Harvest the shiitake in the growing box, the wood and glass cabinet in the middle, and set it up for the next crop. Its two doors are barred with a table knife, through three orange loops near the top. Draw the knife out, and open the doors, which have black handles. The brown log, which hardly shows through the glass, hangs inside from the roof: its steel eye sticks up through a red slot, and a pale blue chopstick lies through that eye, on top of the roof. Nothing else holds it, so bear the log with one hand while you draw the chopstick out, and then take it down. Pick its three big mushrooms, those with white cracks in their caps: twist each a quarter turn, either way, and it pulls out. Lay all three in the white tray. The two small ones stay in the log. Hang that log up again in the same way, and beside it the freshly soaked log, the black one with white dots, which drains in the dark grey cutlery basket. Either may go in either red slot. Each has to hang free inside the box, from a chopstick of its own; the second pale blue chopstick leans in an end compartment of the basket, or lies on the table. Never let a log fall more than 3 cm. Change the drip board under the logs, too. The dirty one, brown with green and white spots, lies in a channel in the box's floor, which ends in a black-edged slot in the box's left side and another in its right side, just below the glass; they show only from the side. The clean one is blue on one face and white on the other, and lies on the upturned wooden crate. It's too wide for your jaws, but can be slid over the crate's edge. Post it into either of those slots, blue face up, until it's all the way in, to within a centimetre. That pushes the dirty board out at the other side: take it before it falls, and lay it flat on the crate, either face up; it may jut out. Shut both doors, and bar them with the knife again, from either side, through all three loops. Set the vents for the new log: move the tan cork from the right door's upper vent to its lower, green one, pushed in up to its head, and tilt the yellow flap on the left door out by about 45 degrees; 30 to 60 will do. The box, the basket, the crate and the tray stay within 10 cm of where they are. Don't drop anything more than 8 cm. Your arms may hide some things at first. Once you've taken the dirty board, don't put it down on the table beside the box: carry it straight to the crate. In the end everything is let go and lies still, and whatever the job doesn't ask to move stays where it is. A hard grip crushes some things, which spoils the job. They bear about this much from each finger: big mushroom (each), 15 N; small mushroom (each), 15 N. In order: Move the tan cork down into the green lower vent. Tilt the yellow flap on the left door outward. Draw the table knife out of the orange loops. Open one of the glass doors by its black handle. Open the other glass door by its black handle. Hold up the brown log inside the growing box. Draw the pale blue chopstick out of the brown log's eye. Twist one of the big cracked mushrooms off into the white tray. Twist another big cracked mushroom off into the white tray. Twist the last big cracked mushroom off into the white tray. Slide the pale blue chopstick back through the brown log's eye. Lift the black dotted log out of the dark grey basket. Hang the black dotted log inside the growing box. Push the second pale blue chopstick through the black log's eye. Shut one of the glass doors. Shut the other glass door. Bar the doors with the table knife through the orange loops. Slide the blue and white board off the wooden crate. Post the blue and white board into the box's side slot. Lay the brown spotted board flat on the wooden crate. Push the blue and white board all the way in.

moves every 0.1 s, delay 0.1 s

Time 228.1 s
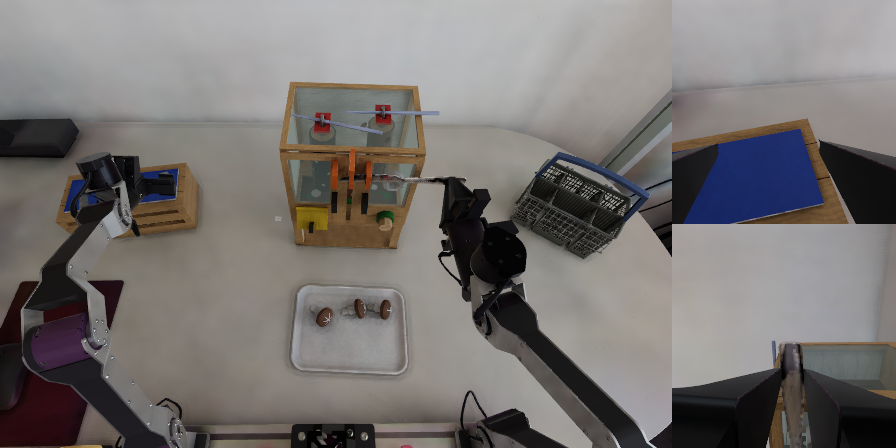C558 R552627353491499600496600500019 L390664387485553584598516507087

R493497501 L504510497497501500500
R493497501 L504510497496501500500
R493497501 L504510498497502499500
R493497500 L504510498497502499500
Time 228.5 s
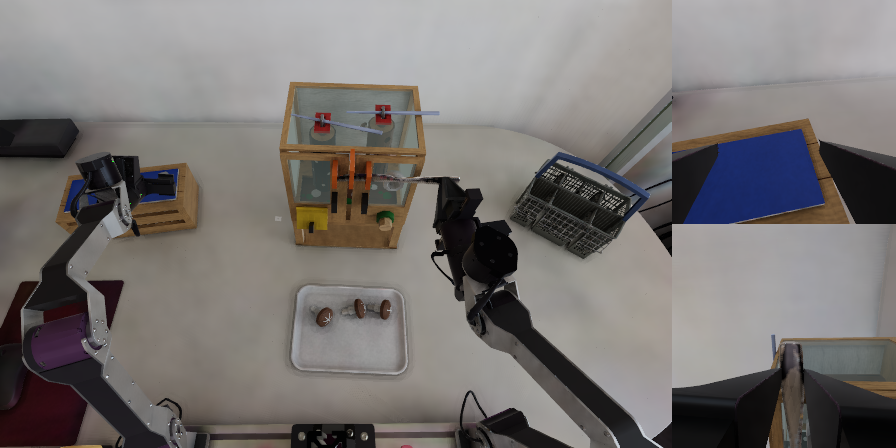C558 R549627353491499600496600500019 L389664387485553584598517508087

R493497500 L505510498497502499500
R494497500 L504510498497502499500
R494497501 L504510498497502500500
R494497501 L504510498497502499500
